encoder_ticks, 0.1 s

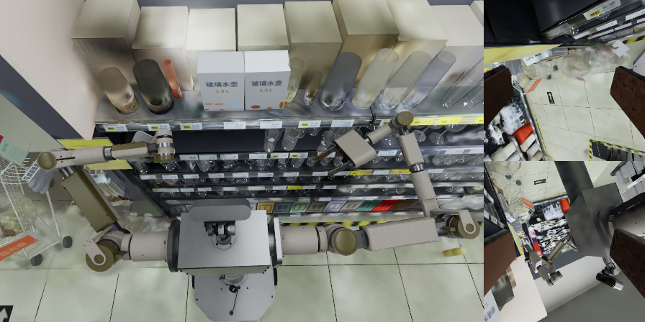R joints 18 6 -96 -14 -106 -54, 284 -392 304, -36 86 -36, -91 -23 35, 84. L joints -32 59 -116 -104 120 -61, 384 328 257, 24 48 -84, -26 -80 -53, 84. Camera -161 -48 1230, 46 -2 -89, -4 -100 0
2255,2117,957,1890,845,1430,84,1679,2717,729,863,3415,1354,84

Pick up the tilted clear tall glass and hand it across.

2205,2110,960,1917,862,1429,84,1703,2745,725,890,3418,1317,84
